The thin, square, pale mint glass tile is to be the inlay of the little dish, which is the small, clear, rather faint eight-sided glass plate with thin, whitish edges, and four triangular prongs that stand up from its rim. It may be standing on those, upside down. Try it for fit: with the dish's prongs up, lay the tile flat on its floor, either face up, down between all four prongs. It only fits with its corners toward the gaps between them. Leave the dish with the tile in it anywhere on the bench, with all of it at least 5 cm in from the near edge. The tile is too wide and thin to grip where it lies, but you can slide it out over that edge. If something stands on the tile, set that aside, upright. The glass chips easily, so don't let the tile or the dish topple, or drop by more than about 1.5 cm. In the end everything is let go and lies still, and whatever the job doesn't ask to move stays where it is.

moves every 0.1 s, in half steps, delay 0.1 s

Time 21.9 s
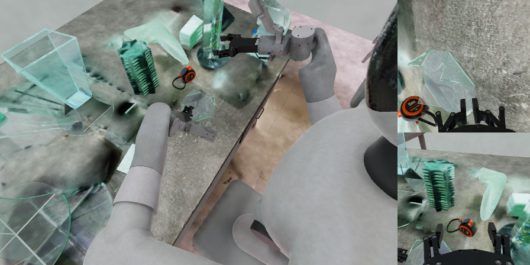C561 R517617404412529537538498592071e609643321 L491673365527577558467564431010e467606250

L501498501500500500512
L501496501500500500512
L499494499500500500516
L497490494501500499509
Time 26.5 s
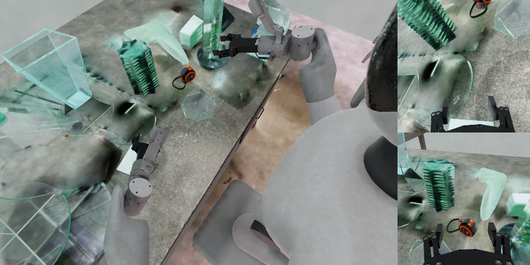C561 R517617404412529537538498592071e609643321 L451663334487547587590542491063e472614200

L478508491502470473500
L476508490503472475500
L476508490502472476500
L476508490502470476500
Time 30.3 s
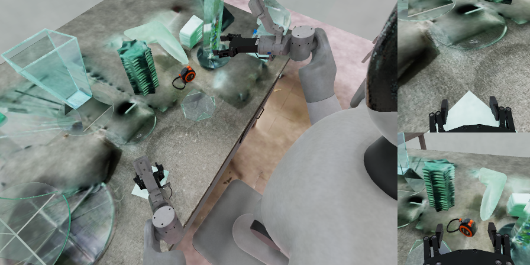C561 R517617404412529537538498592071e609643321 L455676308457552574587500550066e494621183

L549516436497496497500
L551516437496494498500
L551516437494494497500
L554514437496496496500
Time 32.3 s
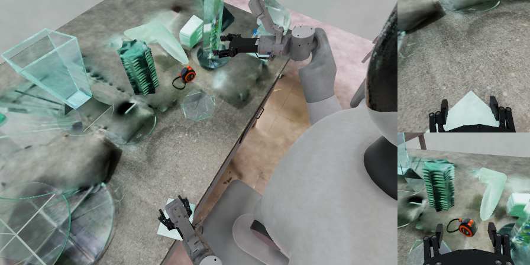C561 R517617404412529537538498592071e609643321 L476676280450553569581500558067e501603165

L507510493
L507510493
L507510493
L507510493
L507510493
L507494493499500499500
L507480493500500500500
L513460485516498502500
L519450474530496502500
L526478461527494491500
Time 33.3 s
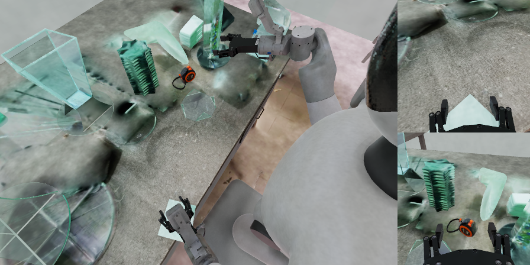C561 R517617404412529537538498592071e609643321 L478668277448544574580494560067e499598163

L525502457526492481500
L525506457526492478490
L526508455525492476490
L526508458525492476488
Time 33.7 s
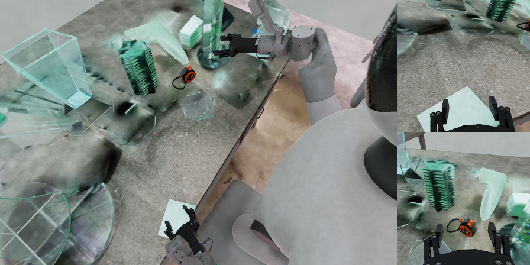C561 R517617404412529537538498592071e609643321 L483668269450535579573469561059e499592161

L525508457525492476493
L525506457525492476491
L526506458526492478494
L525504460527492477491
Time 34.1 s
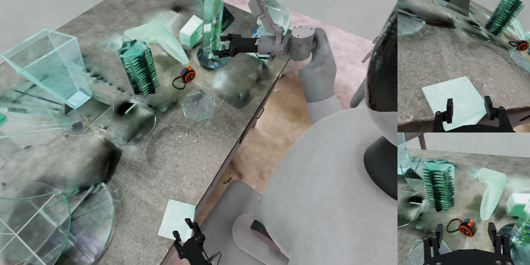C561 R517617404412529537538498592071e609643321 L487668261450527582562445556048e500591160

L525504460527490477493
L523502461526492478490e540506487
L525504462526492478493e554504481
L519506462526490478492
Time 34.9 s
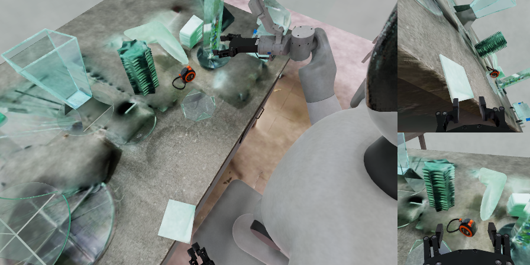C561 R517617404412529537538498592071e609643321 L495670248447511584530410531032e515595158

L500520497527496477500e551528504
L494520497523496478500
L496518501520498481500
L496514504517498483500
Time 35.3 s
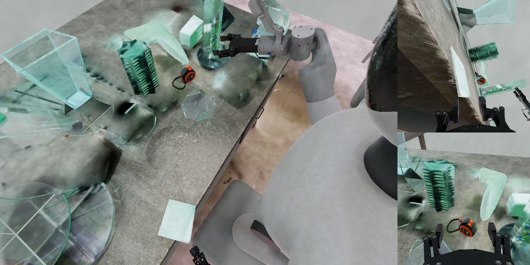C561 R517617404412529537538498592071e609643321 L495674248447505585513402514032e522600159

L498514504516498485500
L500514503517498486500e532524511
L500516503516498485500e535524511
L496512501510498490500
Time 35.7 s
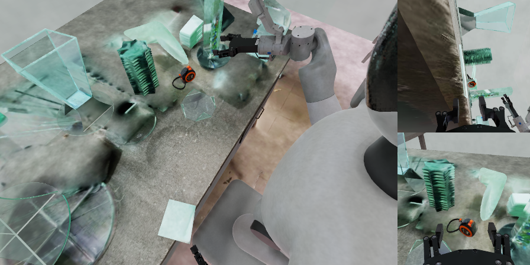C561 R517617404412529537538498592071e609643321 L495677248447501585502400502032e525604160

L497504500
hold
hold
hold
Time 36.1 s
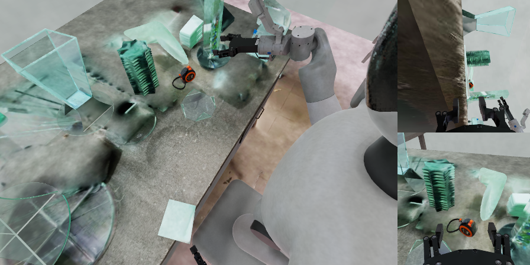C561 R517617404412529537538498592071e609643321 L494678248446500584500400501032e527606161

L490500515501500499494
L482500525501500499494
L482496528
L490496518e514506503
L493498515501500501495e517506503
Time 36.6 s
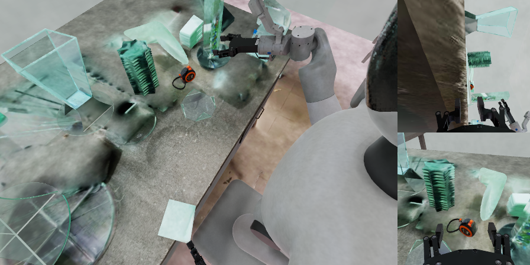C561 R517617404412529537538498592071e609643321 L491678253447500585500400500027e527607162

L491500511500498500495
L491498514
L490496515
L490498515
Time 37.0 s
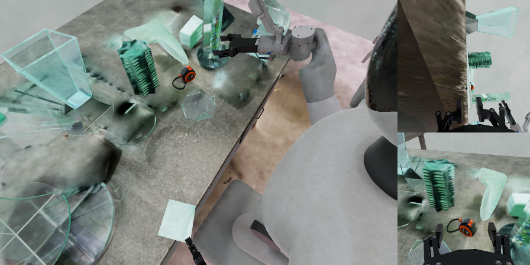C561 R517617404412529537538498592071e609643321 L490678255446500584500400500022e529608163

L491498514e511506503
L494496511e514504503
L497498506500500500478
L500498503500500500478
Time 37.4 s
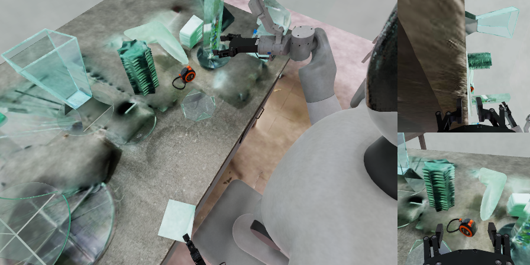C561 R517617404412529537538498592071e609643321 L488678257446500584500400500012e530609163

L501498501500500500488
hold
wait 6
L496456510
L491412520
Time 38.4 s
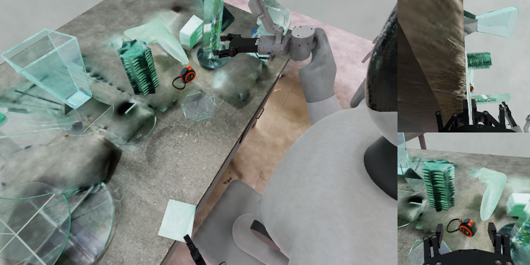C561 R517617404412529537538498592071e609643321 L488675257446502584500400502004e528607162

L493416542501508501497
L500448558497516500497
L500458564497516500497
L500466569499516501497e482506504
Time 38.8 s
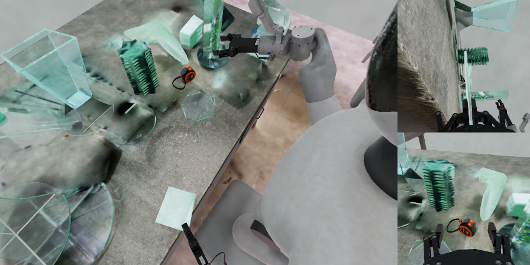C561 R517617404412529537538498592071e609643321 L488663267453504588499400504004e523601159

L501478574497518503497e486518508
L497480575497518503497
L498482549501512501497
L502482548500512500497
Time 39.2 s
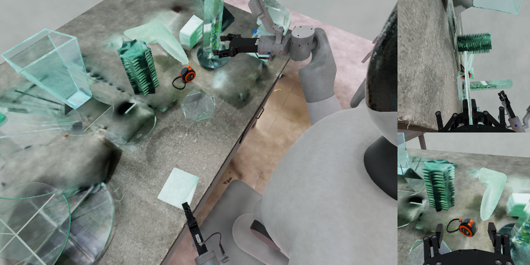C561 R517617404412529537538498592071e609643321 L488660280462506592501400507004e519604161

L504488562496516498497
L503478575499518501497
L500482550500512503497
L500482550500512503497
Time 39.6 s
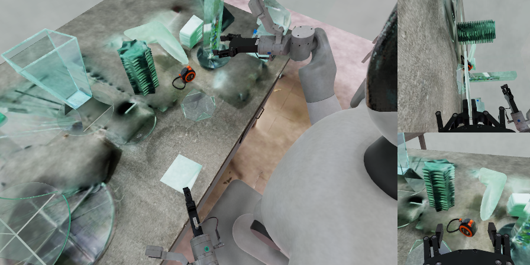C561 R517617404412529537538498592071e609643321 L488659292472510595501401511004e515609164

L504486565497516500497
L501478576497518500497
L500480550501512501497
L500480550501512501497
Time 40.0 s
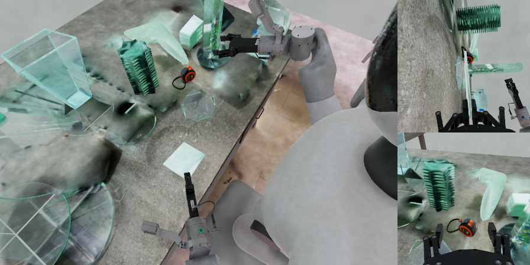C561 R517617404412529537538498592071e609643321 L489657303482513597502401514004e511615169

L504486565497516500497
L500480575497518500497e485548548
L499484548500512500497e494532531
L496482548500510503497
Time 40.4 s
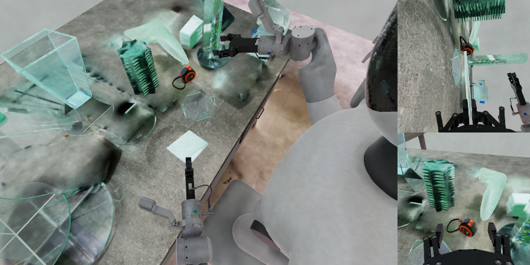C561 R517617404412529537538498592071e609643321 L490656315493517598503402517004e508622176

L499488562496514501497
L501478576497518500497
L498484549500512500497
L498482549501512501497
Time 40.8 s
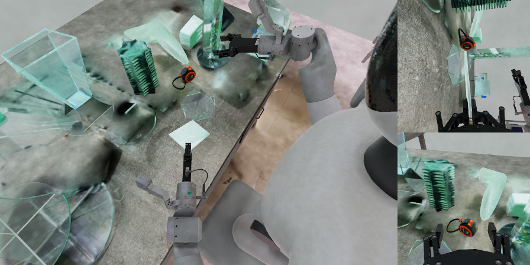C561 R517617404412529537538498592071e609643321 L490654326502520598505402520004e504628186

L504490562497516500497
L501480576497518500497
L500484550499512501497
L499484551499512501497
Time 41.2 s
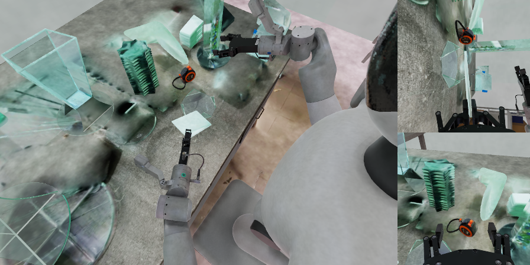C561 R517617404412529537538498592071e609643321 L491653338512523596507403523004e499633198

L504494562496516498497
L501484576497518500497e474518589
L500488550499512501497
L499488551500510500497
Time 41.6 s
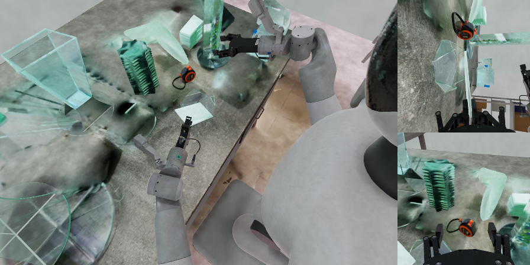C561 R517617404412529537538498592071e609643321 L492652349523527594510404526004e494635211

L503496564497516500497
L503490572497518500497
L500490550497512500497
L501492541500508500497
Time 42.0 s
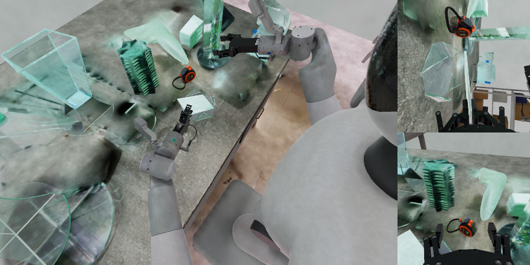C561 R517617404412529537538498592071e609643321 L492652360532530590512405528004e490635224

L503496538500510500497
L502494537499510501497
L499492531499508499497
L502494526
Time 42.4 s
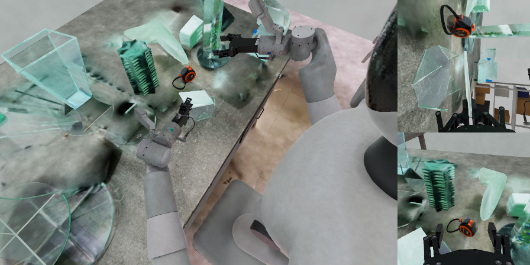C561 R517617404412529537538498592071e609643321 L492653367537532587513405529004e487633232

L502496520500504500497
L502496517500506500497
L500494517
L501494518500504500497
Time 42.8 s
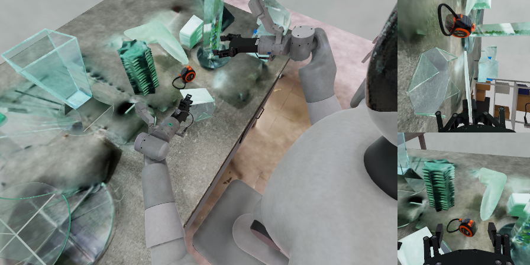C561 R517617404412529537538498592071e609643321 L492653370540533586514405530004e486632237

L505494517
L503492511
L501494504
L501496501
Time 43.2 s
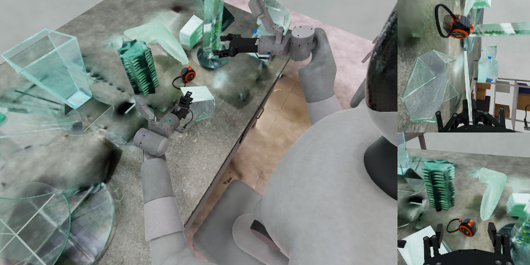C561 R517617404412529537538498592071e609643321 L492653372541533585514406530004e486631239

L501496501
L501496501
L501496501
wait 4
L503524500
L504550499
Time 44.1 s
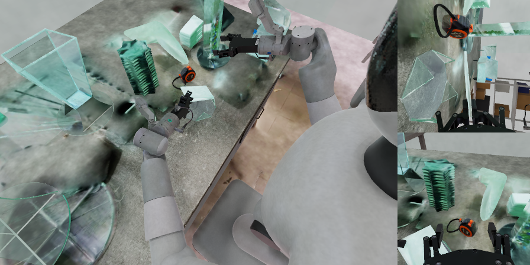C561 R517617404412529537538498592071e609643321 L493653373541532586515405528004e486631240

L503562497
L503556497497498500497
L501532499
L501522499
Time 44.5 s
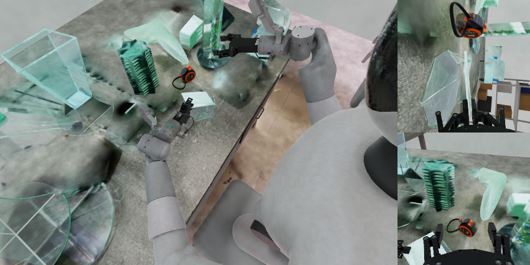C561 R517617404412529537538498592071e609643321 L493663372540533585514406530004e487632240

L500520500
L499522496490500504497
L497518494480500508497
L496518493474500514509
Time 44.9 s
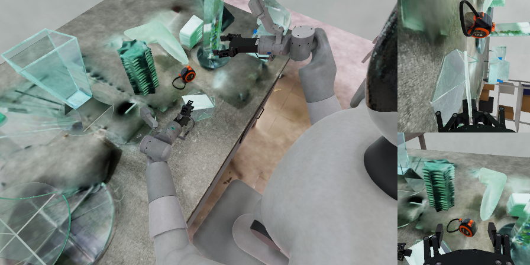C561 R517617404412529537538498592071e609643321 L493665373540538584516408535004e487632241

L495526489473500515500
L495524489474500514514
L496520490474500514500
L497512494476500512496
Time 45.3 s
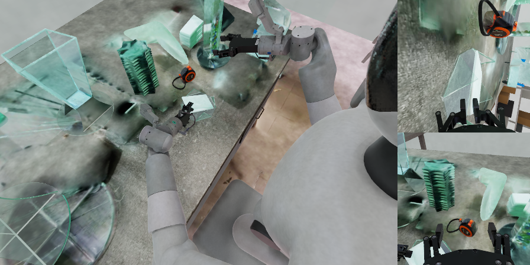C561 R517617404412529537538498592071e609643321 L492671370535558574524419553017e486630244

L497506497479500512492
L497508497479500512500
L497512494476500512500
L499508496487500507500
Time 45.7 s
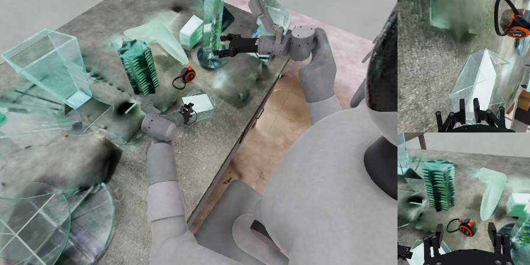C561 R517617404412529537538498592071e609643321 L492672369530572563531430565013e485628248

L499504499
L497506497499500501508e493496498
L497506497
L493506496
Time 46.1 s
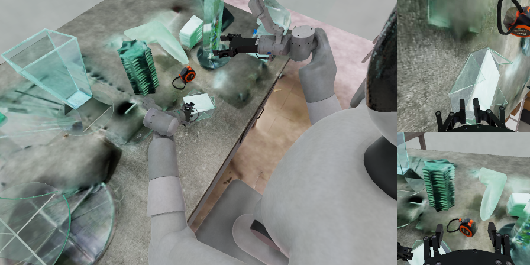C561 R517617404412529537538498592071e609643321 L492672369529573562532431565012e485627250

L494504497
L497504497
L499502499499500499514
L500498500499500499513
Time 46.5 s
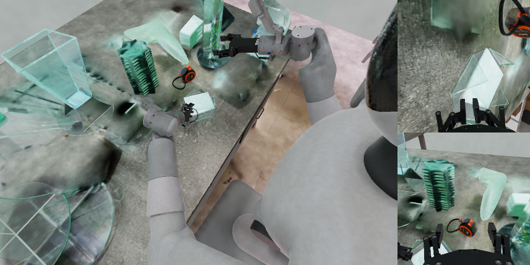C561 R517617404412529537538498592071e609643321 L492673369529573562531432566015e484626250

L500492503499500501508
L499490499500500500508
L500486494503500500507
L495492489500500500508
